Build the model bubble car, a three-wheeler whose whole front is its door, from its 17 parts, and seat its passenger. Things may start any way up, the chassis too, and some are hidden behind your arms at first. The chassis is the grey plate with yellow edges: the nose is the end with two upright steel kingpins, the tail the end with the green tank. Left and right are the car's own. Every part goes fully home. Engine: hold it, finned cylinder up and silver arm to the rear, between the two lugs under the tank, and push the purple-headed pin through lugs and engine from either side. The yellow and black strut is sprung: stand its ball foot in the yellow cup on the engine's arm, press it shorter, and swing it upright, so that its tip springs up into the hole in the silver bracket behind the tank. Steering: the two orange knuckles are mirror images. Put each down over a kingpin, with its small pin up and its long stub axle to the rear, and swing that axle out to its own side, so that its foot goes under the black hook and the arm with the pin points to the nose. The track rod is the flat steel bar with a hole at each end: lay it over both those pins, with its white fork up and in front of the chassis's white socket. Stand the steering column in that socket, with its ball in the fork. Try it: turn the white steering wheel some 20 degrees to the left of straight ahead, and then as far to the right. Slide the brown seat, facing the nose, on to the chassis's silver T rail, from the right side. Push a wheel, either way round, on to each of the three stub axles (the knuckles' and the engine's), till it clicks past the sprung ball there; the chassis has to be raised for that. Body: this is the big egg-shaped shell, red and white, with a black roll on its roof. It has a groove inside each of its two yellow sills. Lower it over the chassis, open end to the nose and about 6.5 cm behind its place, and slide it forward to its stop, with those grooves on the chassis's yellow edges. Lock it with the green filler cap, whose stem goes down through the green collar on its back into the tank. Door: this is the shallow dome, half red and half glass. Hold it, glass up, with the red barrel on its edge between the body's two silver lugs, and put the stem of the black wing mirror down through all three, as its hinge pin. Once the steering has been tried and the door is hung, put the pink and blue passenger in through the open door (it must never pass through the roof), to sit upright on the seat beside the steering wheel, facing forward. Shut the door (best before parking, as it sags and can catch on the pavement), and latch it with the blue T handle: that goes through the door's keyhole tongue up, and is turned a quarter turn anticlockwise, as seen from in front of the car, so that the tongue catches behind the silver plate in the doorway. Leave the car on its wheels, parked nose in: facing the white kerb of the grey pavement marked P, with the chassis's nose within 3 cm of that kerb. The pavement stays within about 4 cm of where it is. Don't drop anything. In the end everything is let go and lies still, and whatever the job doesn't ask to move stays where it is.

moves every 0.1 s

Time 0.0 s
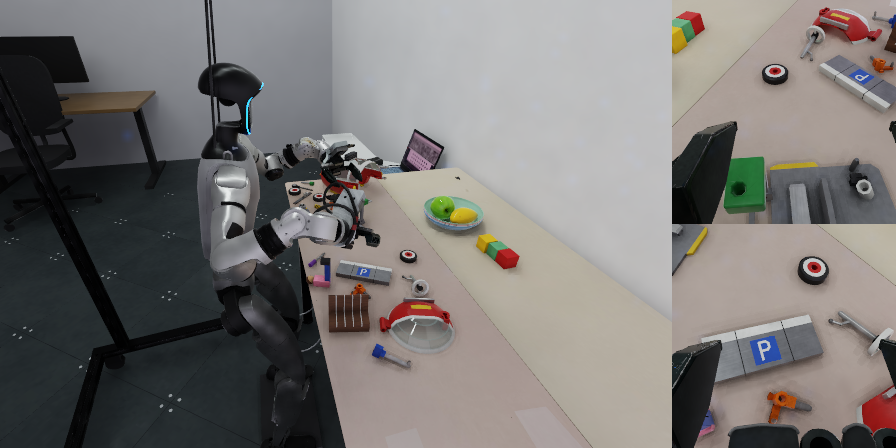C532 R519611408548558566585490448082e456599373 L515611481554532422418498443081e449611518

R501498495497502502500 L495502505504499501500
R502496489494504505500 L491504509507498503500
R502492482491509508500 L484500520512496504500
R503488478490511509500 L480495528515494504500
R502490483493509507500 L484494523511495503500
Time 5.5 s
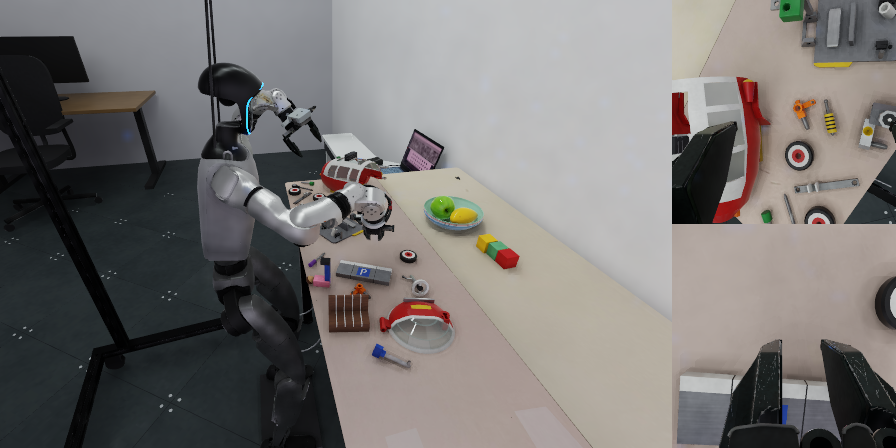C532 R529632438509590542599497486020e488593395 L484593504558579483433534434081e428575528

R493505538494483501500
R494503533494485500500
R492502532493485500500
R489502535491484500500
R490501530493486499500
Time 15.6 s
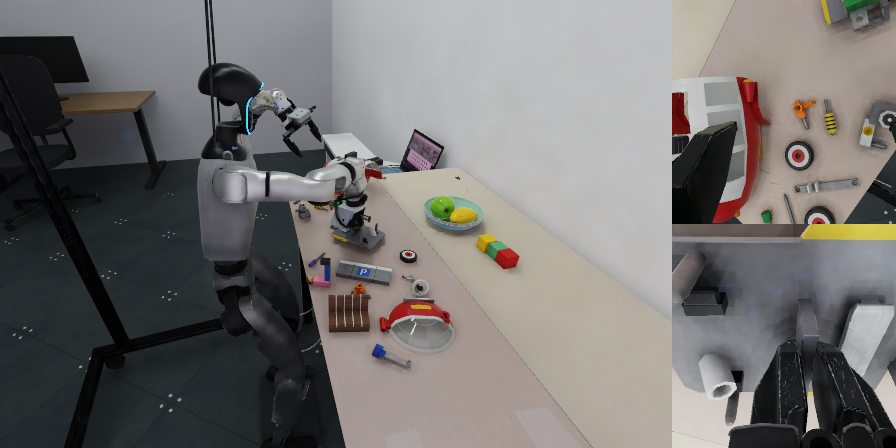C532 R519643461510598516417499556006e495586425 L484593504558579483433534434081e428575527

R507497512505496497495
R507497513506496497495e500492504
R504496511505497498495e500491503
R501493511505498499495
R499492510504498500495
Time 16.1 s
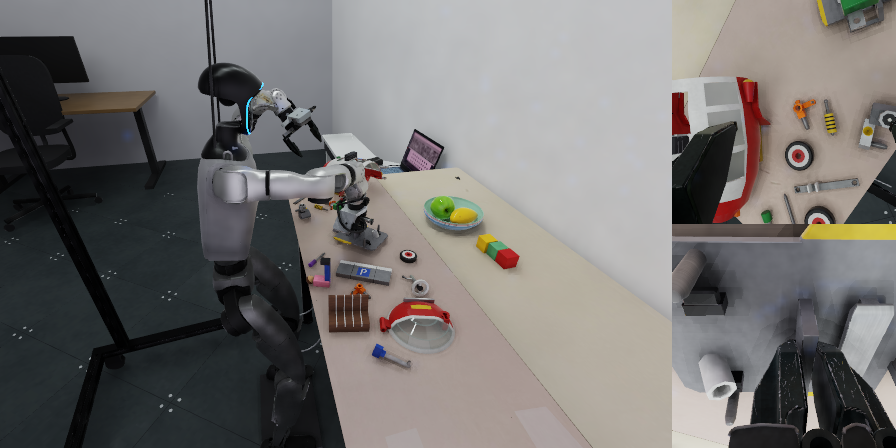C532 R521645462512598517416501554006e495585426 L484593504558579483433534434081e428575527

R500490510504498500495
R500490511504498500495
R500490511504499499495
R500493508503499499495
R499495506
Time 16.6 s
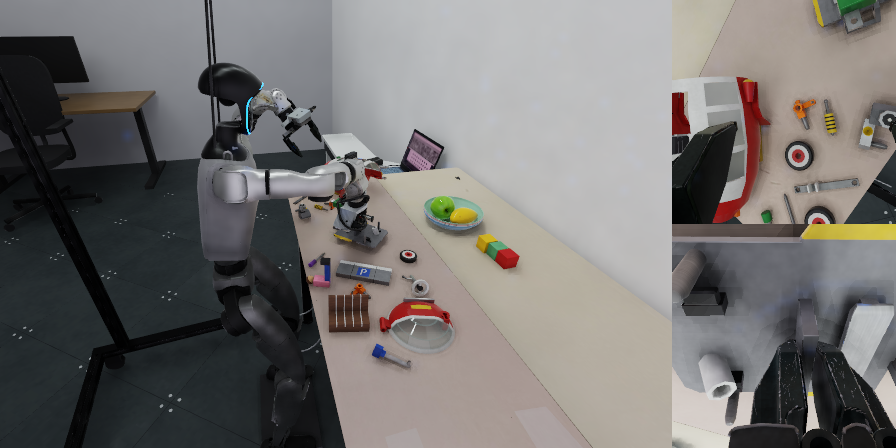C532 R521643464512597520415500553006e495584426 L484593504558579483433534434081e428575527

R499497503
R500498502
hold
hold
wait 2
R499509499
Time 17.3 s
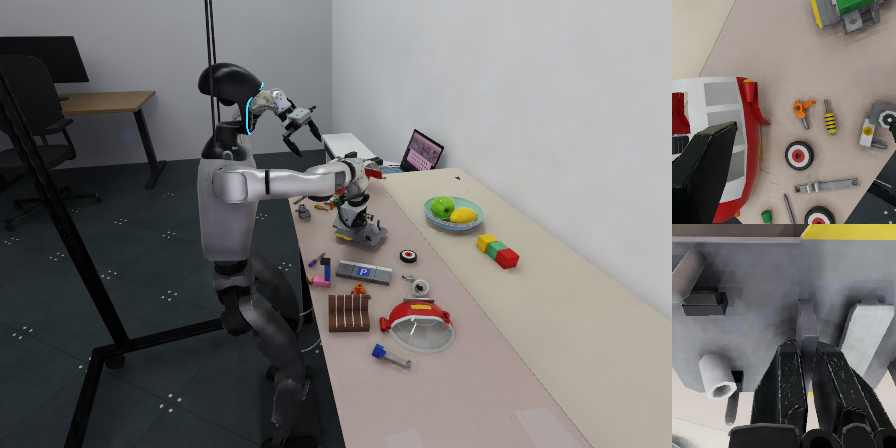C532 R521643465512597521415499552006e495584426 L484593504558579483433534434081e428575527

R498517498499501500495
R498518497
R499513497
R501507497499500500514
R500505497499500500513
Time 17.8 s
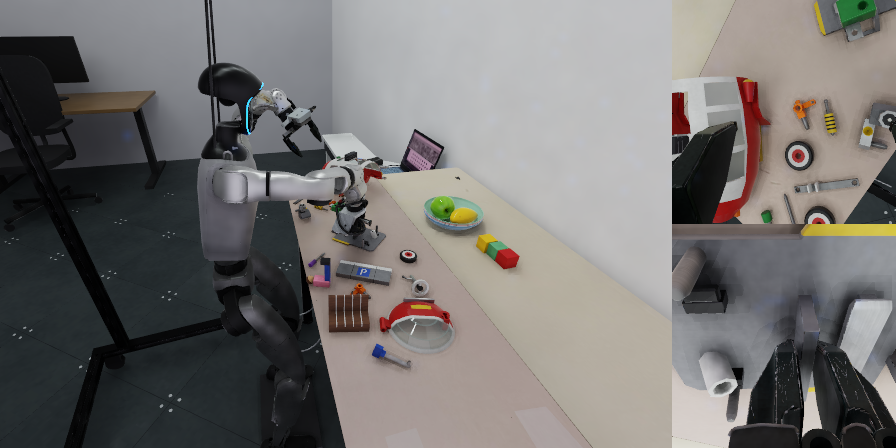C532 R520647465512597521415498553012e494586426 L484593504558579483433534434081e428575527

R500504497498500499509
R500503497
R499503497
R498503497
R497495496
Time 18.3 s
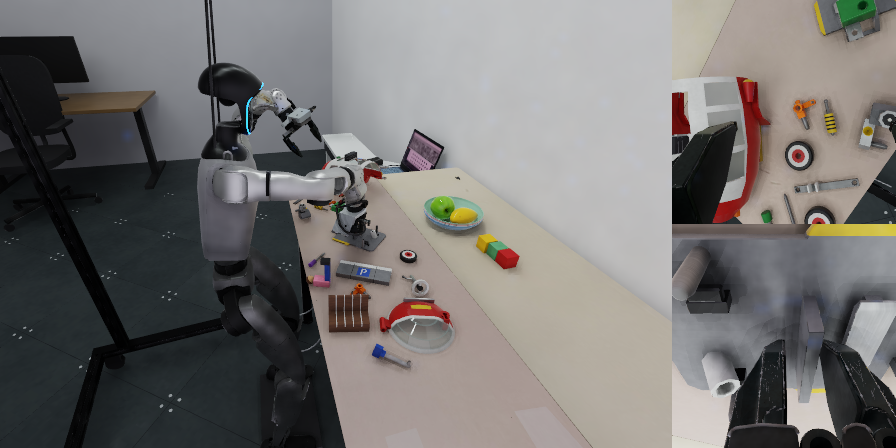C532 R521647465513597521415500553017e494586426 L484593504558579483433534434081e428575527

R497486494
R496479493
R494476496
R494484498
R496493499
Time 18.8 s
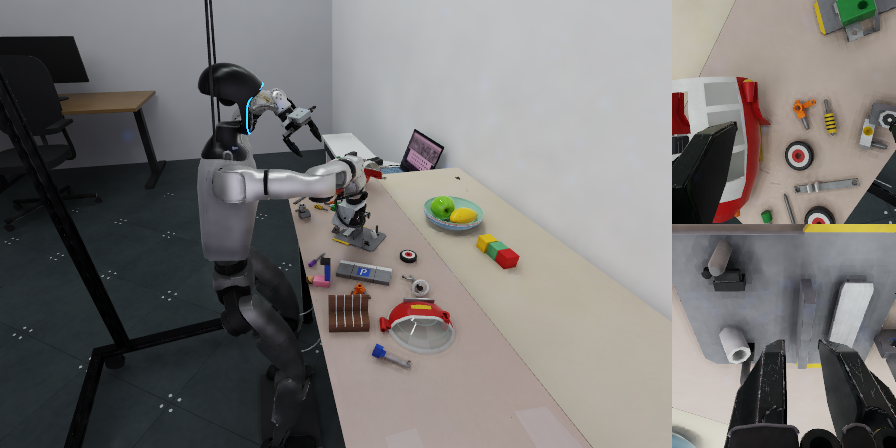C532 R520640463513597520415500553017e495582423 L484593504558579483433534434081e428575527

R497498500
hold
hold
hold
hold
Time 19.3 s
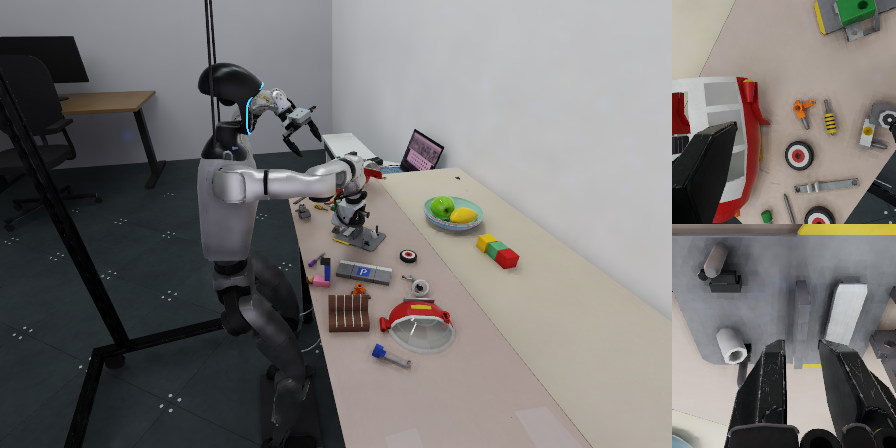C532 R519640462512597520415500553017e495582423 L484593504558579483433534434081e428575528

hold
hold
hold
R502499503504502500508 L499510499499502503460
R504498505508504500508 L498521497497504507460
